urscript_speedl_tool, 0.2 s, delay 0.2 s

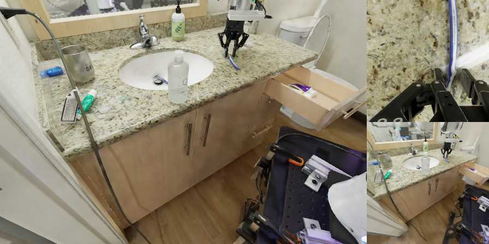R 229 350 806, 1 98 -19, -100 0 -6, 32. Camera 366, 2 71 71, 100 -3 0

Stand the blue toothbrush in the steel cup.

speedl(in_tool([-0.002, 0.001, -0.003, -0.02, -0.02, 0.03]), a=5)
rq_move(255)
